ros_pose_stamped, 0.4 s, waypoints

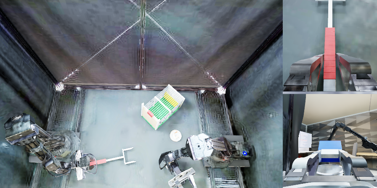R -224 -259 165, -80 -44 40, -48 88 1, 38. L -86 262 36, 17 -69 -70, -97 -23 0, 19. Camera -175 7 1144, 44 -1 -90, 2 -100 2
right_pose: {position: {x: -0.2236, y: -0.2588, z: 0.1647}, orientation: {x: 0.137, y: -0.528, z: 0.205, w: 0.812}}
right_gripper: {position: 0.0383}
left_pose: {position: {x: -0.0862, y: 0.2624, z: 0.0364}, orientation: {x: 0.723, y: -0.572, z: 0.305, w: 0.238}}
left_gripper: {position: 0.0195}

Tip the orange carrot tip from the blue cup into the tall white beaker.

right_pose: {position: {x: -0.2231, y: -0.2628, z: 0.1675}, orientation: {x: 0.135, y: -0.522, z: 0.212, w: 0.815}}
right_gripper: {position: 0.0271}
left_pose: {position: {x: -0.0869, y: 0.2625, z: 0.0357}, orientation: {x: 0.725, y: -0.570, z: 0.306, w: 0.236}}
left_gripper: {position: 0.0000}
